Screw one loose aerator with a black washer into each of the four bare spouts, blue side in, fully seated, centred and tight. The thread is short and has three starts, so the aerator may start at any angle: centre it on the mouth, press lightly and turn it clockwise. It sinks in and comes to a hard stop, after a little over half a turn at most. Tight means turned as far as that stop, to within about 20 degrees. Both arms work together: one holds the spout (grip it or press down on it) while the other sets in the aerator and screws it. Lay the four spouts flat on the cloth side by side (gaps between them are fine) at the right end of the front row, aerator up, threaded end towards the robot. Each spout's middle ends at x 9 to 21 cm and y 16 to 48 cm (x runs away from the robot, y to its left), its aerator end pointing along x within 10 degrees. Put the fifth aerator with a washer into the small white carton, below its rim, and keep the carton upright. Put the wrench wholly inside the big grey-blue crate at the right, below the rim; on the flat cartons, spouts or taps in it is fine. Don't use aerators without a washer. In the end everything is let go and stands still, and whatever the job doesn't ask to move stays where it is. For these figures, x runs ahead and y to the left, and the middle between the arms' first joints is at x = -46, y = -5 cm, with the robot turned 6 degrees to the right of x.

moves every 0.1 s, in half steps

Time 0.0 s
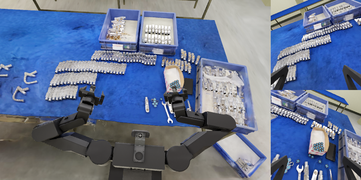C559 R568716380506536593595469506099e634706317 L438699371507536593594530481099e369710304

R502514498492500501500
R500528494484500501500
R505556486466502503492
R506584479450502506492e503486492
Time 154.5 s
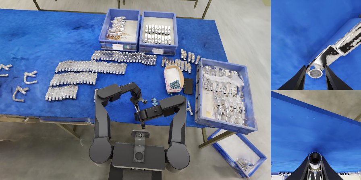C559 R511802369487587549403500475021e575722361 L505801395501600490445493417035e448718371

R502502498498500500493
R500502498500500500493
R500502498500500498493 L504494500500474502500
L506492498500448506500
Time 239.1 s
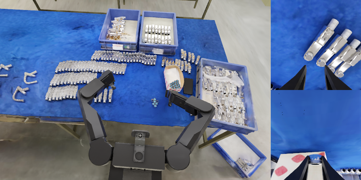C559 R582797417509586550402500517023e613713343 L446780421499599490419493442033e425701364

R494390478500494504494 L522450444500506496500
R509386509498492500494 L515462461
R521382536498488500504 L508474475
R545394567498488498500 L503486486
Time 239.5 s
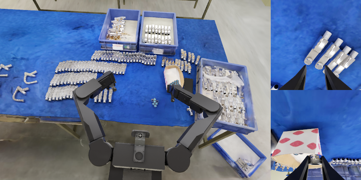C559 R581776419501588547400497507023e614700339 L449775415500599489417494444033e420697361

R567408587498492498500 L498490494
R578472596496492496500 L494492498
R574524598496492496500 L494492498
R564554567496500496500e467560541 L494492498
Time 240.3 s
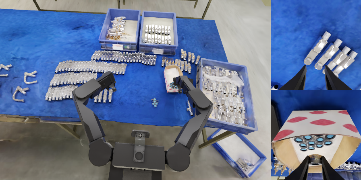C559 R596782437498591541400499497023e607707347 L449774414500599489417494444033e420697361

R498490506 L496494500
R498490504 L498494500
R498490504 L498494500
R498490504 L498494500
R498492504 L498494500
R498490504 L498494500
R498492504 L498494500
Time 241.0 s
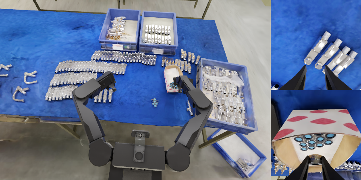C559 R596782437498591541400499497023e607707347 L449774414501599489417495444033e419696360

R498492504 L498496500
R498490504
R500492504
R500492504
R500492504
R498492504
R498492502
R498510504
R498526506
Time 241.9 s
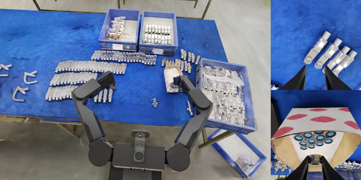C559 R596781439498590543400499497023e606707347 L449773414501599490417495444033e419696360

R500540504
R502552500
R502552496
R504542500
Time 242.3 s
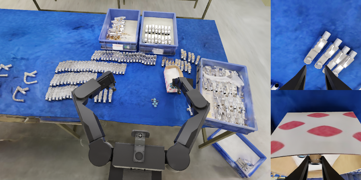C559 R595789439498590543400499497023e604712349 L449773414501599490417495444033e419696360

R502526502
R504518500
R502510498
R502506498
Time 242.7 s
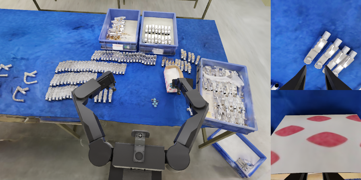C559 R596791440498590543400499497023e604713349 L449773414501599490417495444033e419696360

R500506498500500500514
R500506498500500500512
R502506498498500500508
R500506496
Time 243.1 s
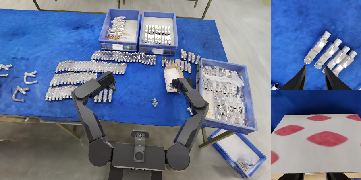C559 R596791440498590543400499497033e604713349 L449773414501599490417495444033e419696360

R502506498
R498504498
R500492498
R500480498
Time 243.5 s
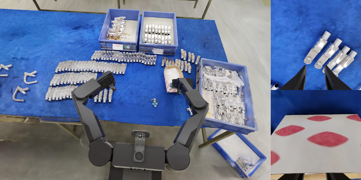C559 R596791440498591542400499497033e604712349 L449773414501599490417495444033e419696360

R498446498
R500416500
R499388490
R506390473
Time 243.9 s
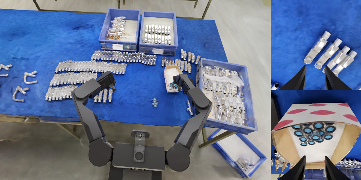C559 R596776439499590543400500498033e607705346 L449773414501599490417495444033e419696360

R503424438
R495448418
R488474427498494502500
R486490447498494502500e539494461
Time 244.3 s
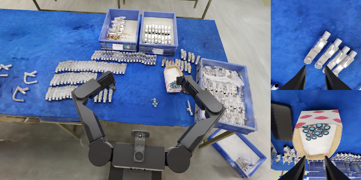C559 R597766427499590543400499499033e617697336 L449773414501599490417495444033e419696360

R492502471e520504480
R489500487
R497502492
R502502494
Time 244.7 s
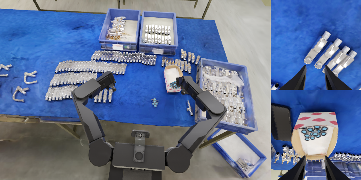C559 R596765426498590543400499498033e618697334 L449773414501599490417495444033e419696360

R502502494
R502502494
R502502494
R502502494
R502502494
R502500496
hold
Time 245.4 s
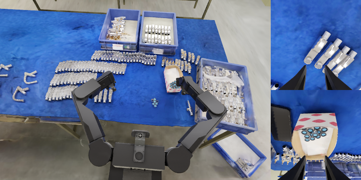C559 R596765425497590543400498497033e619697334 L449773414501599490417495444033e419696360

hold
hold
hold
hold
